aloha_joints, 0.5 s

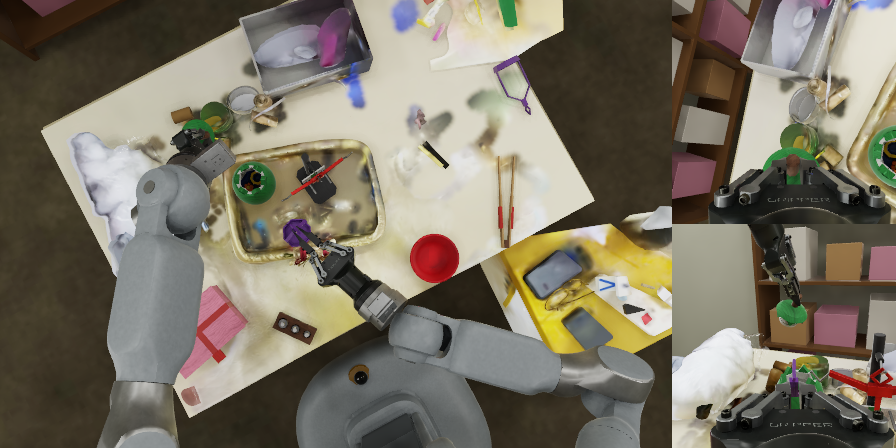R joints -58 53 -15 111 39 -11 27, 548 -67 198, 91 33 -24, 34 -94 -4, 8. L joints -29 -85 96 -40 -59 28 35, 786 -1 238, 49 -20 -85, -87 -19 -46, 13. Camera 469 -108 1263, 5 -3 -100, -47 -88 0
[-0.501, -1.490, 1.680, -0.693, -1.028, 0.490, 0.608, 0.13, -1.010, 0.920, -0.270, 1.929, 0.685, -0.193, 0.472, 0.08]

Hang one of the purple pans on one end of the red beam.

[-0.501, -1.490, 1.680, -0.693, -1.028, 0.490, 0.608, 0.00, -0.944, 1.113, -0.304, 1.777, 0.615, -0.226, 0.622, 0.00]
